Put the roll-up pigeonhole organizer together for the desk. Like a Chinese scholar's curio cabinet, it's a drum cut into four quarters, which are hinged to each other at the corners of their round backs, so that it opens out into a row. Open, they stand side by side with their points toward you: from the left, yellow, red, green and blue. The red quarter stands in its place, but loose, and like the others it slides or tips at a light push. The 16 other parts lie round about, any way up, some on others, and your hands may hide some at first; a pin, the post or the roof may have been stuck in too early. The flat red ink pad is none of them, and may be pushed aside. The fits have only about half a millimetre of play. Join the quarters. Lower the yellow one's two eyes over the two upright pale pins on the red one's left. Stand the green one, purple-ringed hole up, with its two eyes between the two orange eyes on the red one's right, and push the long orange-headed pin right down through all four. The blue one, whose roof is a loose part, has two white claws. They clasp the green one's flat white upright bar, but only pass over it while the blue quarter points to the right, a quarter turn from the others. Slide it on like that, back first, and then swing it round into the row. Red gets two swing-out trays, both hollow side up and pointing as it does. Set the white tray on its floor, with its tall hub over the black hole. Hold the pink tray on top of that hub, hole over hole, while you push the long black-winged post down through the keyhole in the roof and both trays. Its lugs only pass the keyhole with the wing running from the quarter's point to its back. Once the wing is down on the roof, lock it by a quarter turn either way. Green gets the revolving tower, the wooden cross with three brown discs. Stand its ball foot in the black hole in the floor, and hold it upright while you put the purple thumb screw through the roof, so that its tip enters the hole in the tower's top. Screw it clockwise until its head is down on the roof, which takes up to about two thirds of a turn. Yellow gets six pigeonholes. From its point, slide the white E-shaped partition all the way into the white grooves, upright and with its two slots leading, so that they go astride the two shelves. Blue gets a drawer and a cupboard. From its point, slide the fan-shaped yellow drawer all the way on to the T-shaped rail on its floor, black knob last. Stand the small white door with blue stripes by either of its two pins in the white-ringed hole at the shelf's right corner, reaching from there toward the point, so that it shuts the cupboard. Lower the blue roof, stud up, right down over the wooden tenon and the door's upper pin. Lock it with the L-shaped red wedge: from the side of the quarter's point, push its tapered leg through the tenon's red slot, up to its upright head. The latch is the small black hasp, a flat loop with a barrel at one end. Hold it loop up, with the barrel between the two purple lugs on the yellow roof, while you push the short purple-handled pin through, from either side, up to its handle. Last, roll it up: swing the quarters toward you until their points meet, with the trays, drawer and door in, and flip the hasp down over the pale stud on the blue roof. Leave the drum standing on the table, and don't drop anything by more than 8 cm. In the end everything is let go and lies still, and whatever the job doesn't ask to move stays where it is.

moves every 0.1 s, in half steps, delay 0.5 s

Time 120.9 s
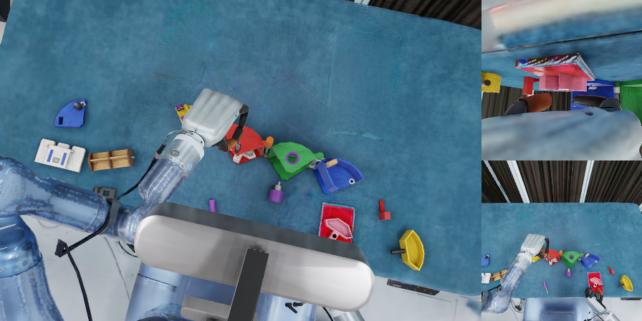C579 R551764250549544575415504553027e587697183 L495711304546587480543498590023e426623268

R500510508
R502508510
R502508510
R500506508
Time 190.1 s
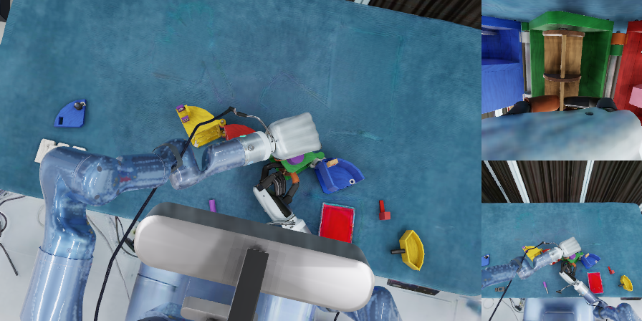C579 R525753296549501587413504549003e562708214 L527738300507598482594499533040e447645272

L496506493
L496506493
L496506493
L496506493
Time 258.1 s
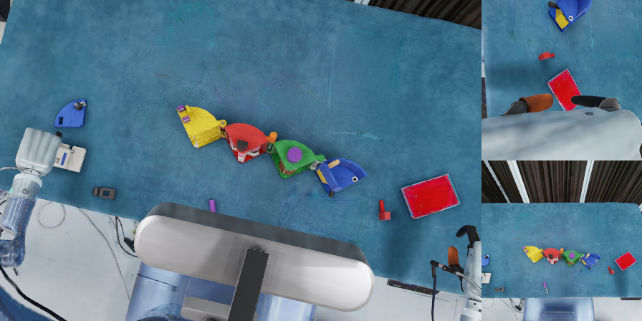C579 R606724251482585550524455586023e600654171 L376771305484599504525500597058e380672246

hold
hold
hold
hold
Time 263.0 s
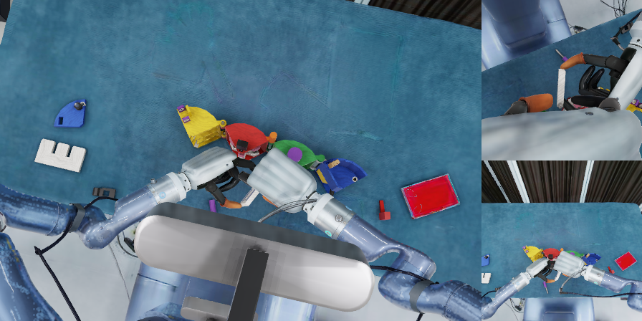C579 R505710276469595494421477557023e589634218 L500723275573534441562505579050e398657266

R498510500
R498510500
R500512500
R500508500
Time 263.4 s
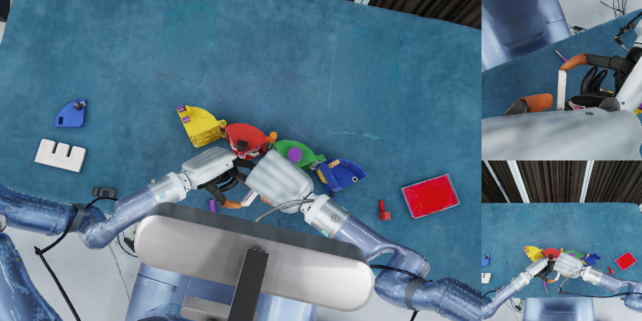C579 R505712276468594494421477557023e589637219 L500723275573534441562505579050e398657266

hold
hold
hold
hold
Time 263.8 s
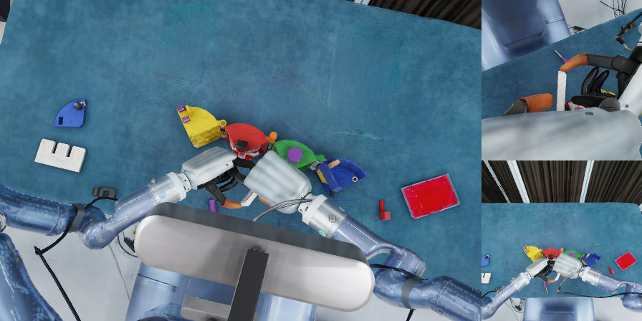C579 R504715276468594494422477558023e589639220 L500723275573534441562505579050e398657266

R502500500500500500473
R500500500500500500473
R500500500500500500492
hold
hold
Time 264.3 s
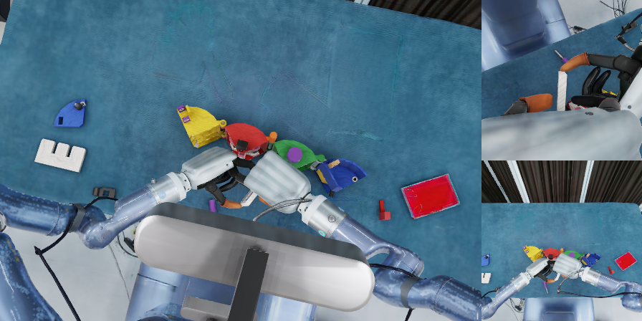C579 R504715276467594494422477558023e590640220 L500723275573534441562505579050e398657266

hold
hold
hold
hold
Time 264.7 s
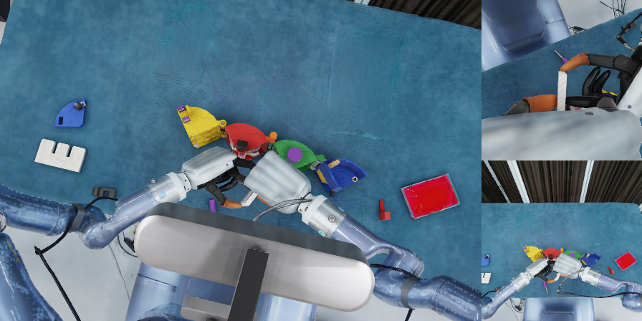C579 R504715276467594494422477558008e590640220 L500723275573534441562505579050e398657266

hold
L500502500498500500528
L500500500498500500528
L500500500500500500522
L500500500500500500507
L500500500500500500505
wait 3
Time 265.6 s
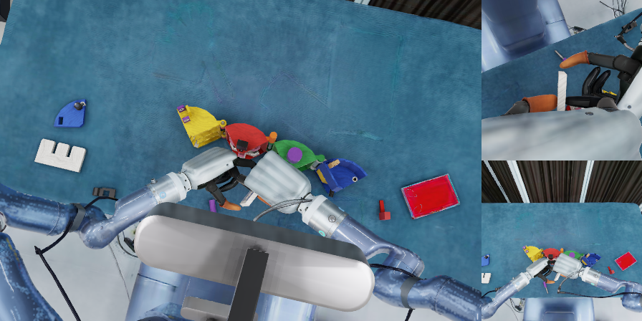C579 R504715276467594493422477558008e590640220 L500724275573534441562505579063e398657267

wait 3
L491484506
L483470514
R519494504502502491496 L455462527507496505500
R537488510505504485496 L431462532510490508500
R571478523509510475496 L402476537515482513500
R593476528509514469496 L383492537520476518500
R611480538506520472496 L374502533523472519500
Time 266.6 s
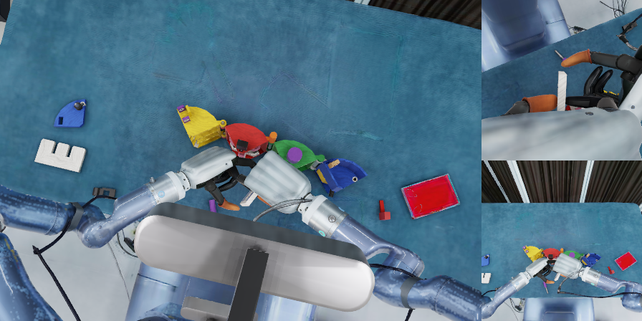C579 R504715276467594493422477558008e590639220 L499722276573533440562506579065e397654266

R618488541501522477496 L376502530523472519500
R622502542496526484496 L376504530523472519500
R619514539495526489496 L376506530523472519500
R605540528492524494496 L378506530522472517500
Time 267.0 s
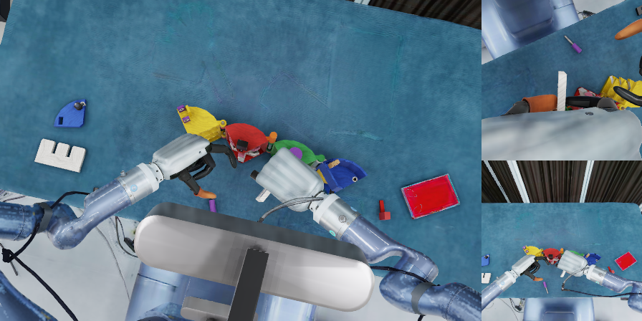C579 R514713278480598499422485560008e589632216 L484716282575543450554503584065e389644260

R592558518493520497496 L378506530523472519500
R570580503491516504496 L376506530523470521500
R559590497494514508496 L376506530523470519500
R541588491494510510496 L378506530522472517500
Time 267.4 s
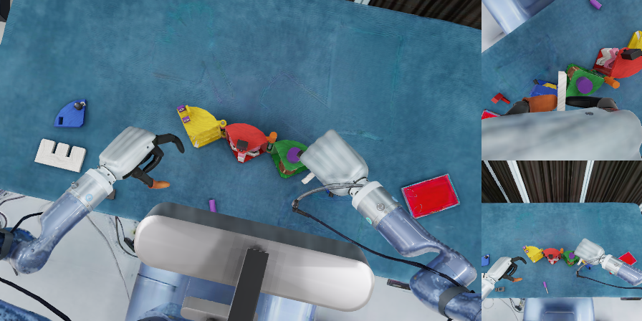C579 R537711287492600501431494573008e589625209 L459717289576560473538494592065e380639249

R532582489494508510496 L377508528523474519500
R522574489496504509496 L385508526520474518500
R520570487497504507496 L393508524520476516500
R514554489497502505496 L411506522517480513500
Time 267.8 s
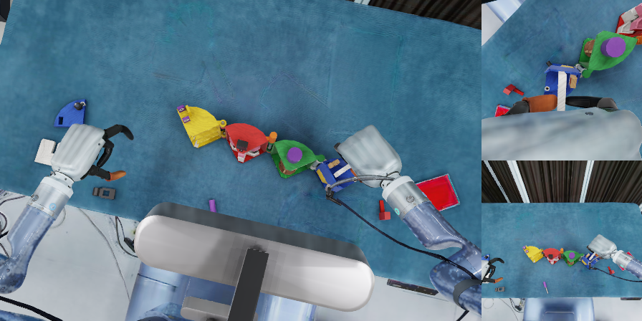C579 R554723290493600497442498581008e592632210 L435718295569572499520483596065e375640241

R510542492497502505496 L424506519513484511500
R505520497 L448504514510488508500
R501508496 L461502509508490506500
L480500504505496503500
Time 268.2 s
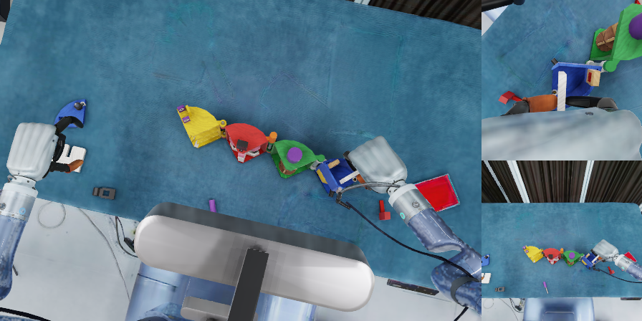C579 R561740289486599495446497584008e595645213 L408720301556579524504468595065e371645235

L492500502
hold
hold
hold
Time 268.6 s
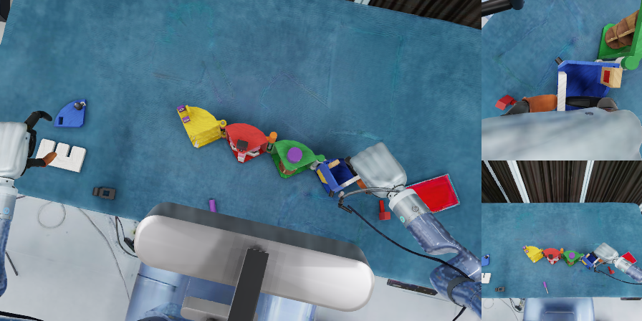C579 R563745288484599494447497585008e596650213 L396720304548580535497461592065e370649233

R500506500
R500512500500504500496
R500512498
R498510498
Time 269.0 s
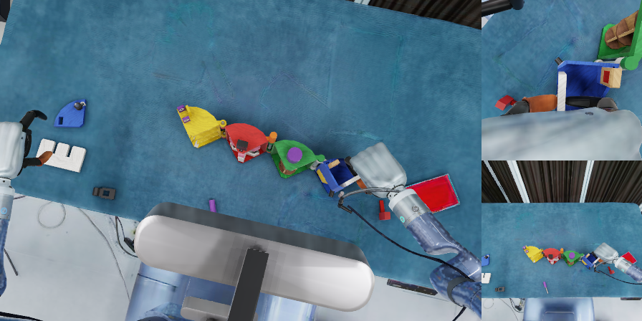C579 R563745287484599494447497585008e596651213 L395720304548580536497461592065e369650232

R498506500
R498506502
R500506502
R500508502
R500508500
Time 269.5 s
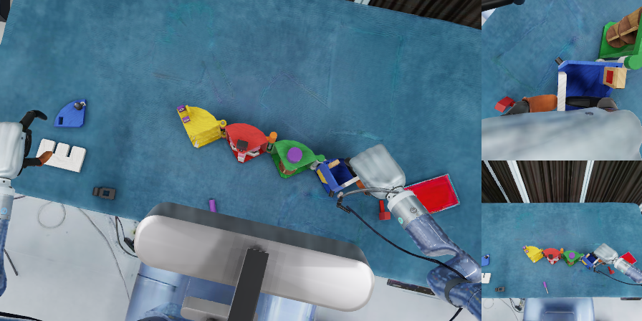C579 R563747287484599494448497586008e596652213 L395720304548580536497460592065e369650232

R500508500
R500504500
hold
hold
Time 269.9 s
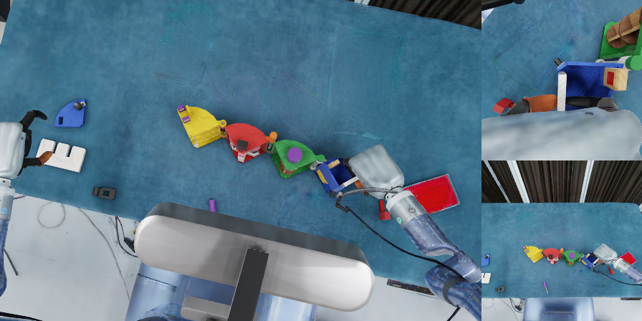C579 R563748287484599494448497586008e596653213 L395720304548580536497460592065e369650232

hold
R500502500500500500524
R500502500500500500524
R500502498500500500515
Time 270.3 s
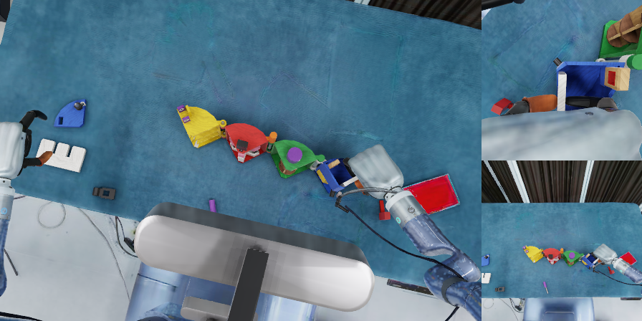C579 R563749288484599494449497586008e596654213 L395720304548580536497460592065e369650232

R500500500500500500506
R500500500
hold
hold
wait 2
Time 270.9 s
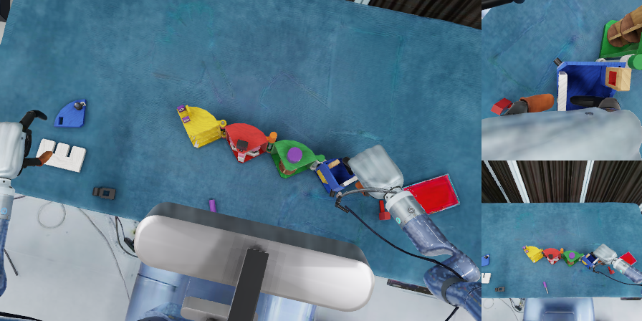C579 R563749287484599494449497586021e596654213 L395720304548580536497460592065e369650232

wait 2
R500486500 L499516513495500503463
R502472500 L496532526492500508463
R510464500 L495560548485500514483
R514464499502502500500 L492580565477500517505
R519462492504506501500 L493594577474500520500
R523460485505510503500 L492598582472500523500
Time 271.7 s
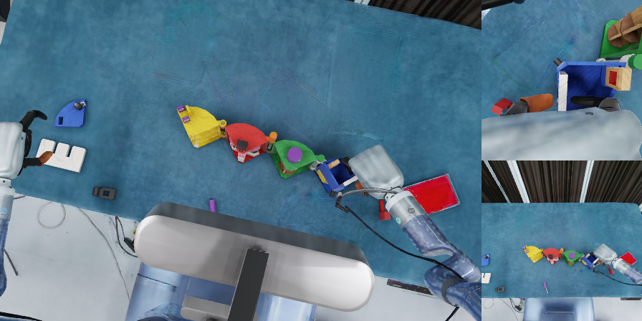C579 R562749287484598494449497586021e596654213 L395721305547581536497461592059e370650233

R542456470509520504500 L493596579474500520500
R556452459516528507500 L494592575476502520500
R577454442519540510500 L493580561479502517500
R589454431523544511500 L495568550481500515500
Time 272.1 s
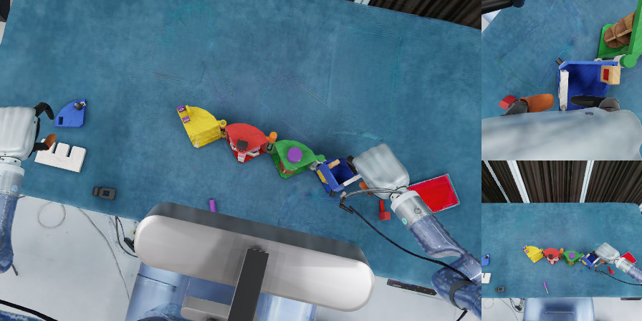C579 R564743287483598495449496586021e596648211 L393734315538589525500472596031e373653241

R596462425523548513500 L496550536486500511500
R595468423525548513500 L500536527489500507500
R590476426525546513500 L501520512495500503500
R582484428523544511500 L501508504
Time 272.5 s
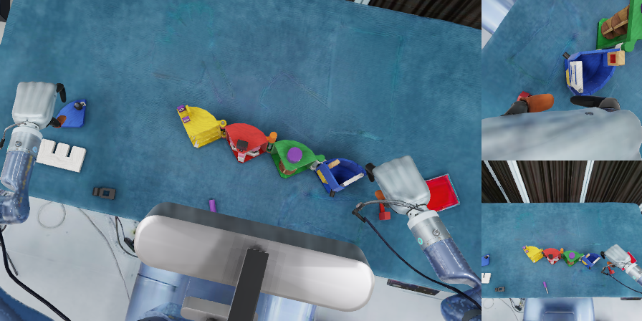C579 R572734280480598506462487591021e599644199 L391752331524597509503490599031e381659252

R570490439519536510500
R560494449516530509500
R543496464513522505500
R533496472509518504500
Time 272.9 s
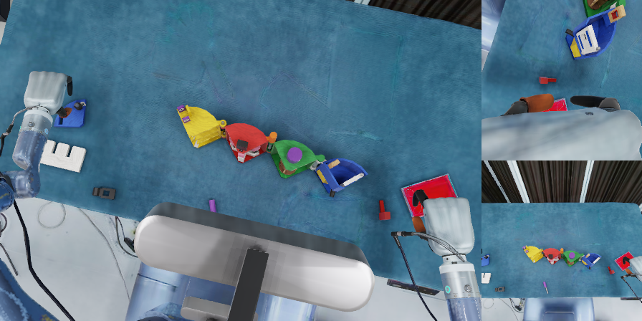C579 R590727265477593529494469595021e601646182 L390761338518598501504498600031e387665258

R517496486504510501500
R507498496
hold
hold
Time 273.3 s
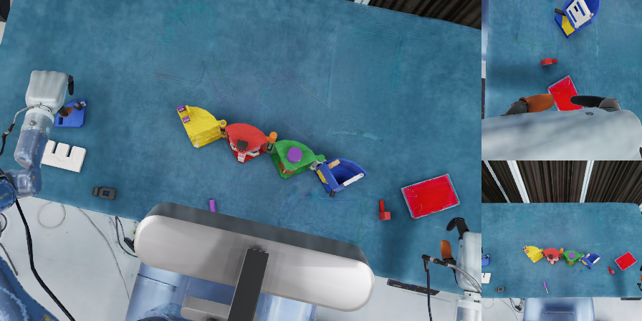C579 R603725254480587546518457589021e600652171 L390762338518598501504499600031e388665258

hold
L502516500
L504528499
L503526497
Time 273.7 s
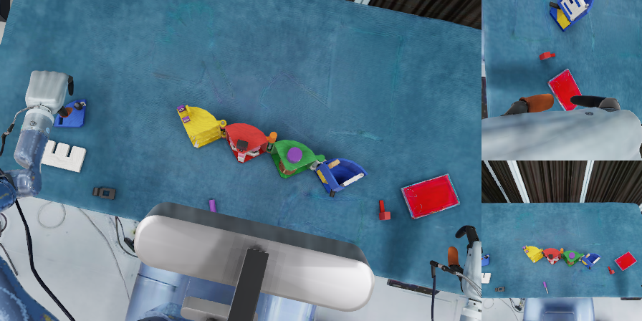C579 R606725251482585549523455586021e599654168 L390762338517598501504499600031e388666258

L502522500
L500520500
L502522498
L502520498
L502516498
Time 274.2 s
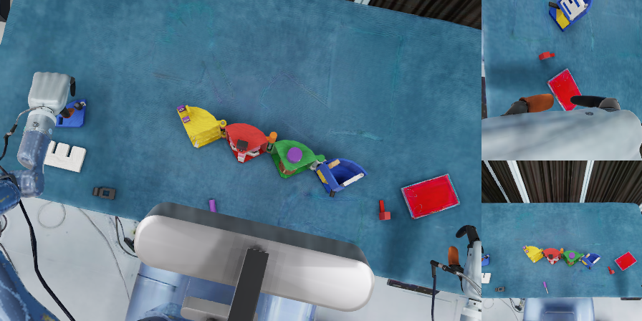C579 R606724251482585550523455586021e599654168 L391765338518598501504499600031e389669258

L502514498
L502514498
L500516498
L500512498
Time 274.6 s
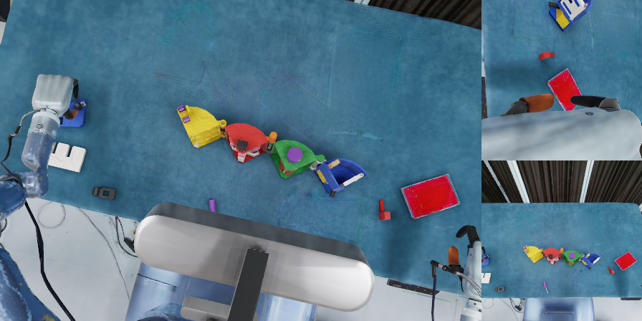C579 R606724251482585550524455586021e599654168 L391768338518598501504498600031e390672258

L500506498
hold
hold
hold
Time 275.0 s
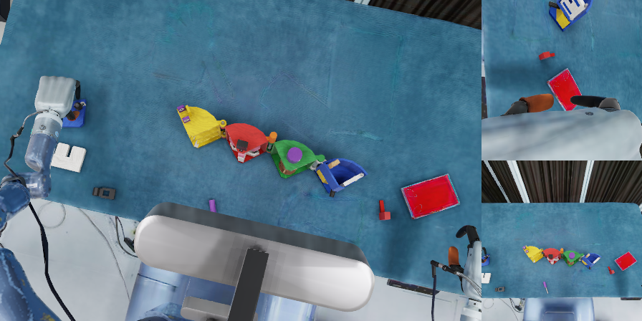C579 R606724251482585550524455586021e599654168 L391771338518598501504498600031e391675257

L500500498500500500468
L500500498500500500468
L500500500500500500488
L500500500500500500488
L500500500500500500488
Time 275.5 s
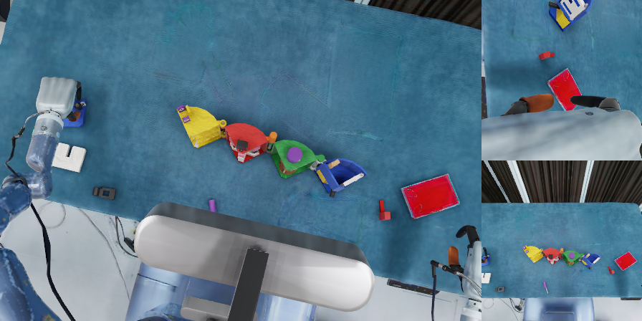C579 R606724251482585550524455586021e599654168 L391772338518598501504499600031e392676257

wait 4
L500492500
L500482500
L504474499500502500490
L508468500
L524468490502508500490
L537470483502510498490
